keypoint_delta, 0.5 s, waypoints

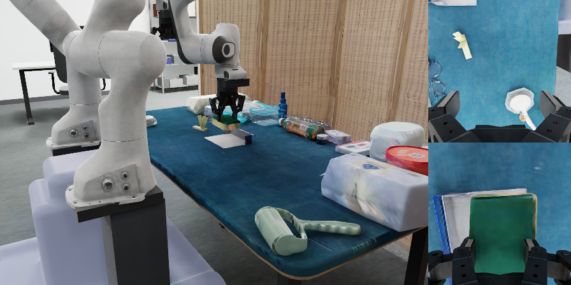R 44 320 1278, 0 100 1, -91 0 -42, 44. L -175 92 1458, -1 100 0, -89 -1 -46, 85. Camera 411, 0 30 95, 100 1 0

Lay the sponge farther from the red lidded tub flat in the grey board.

R496548526463501485537500516
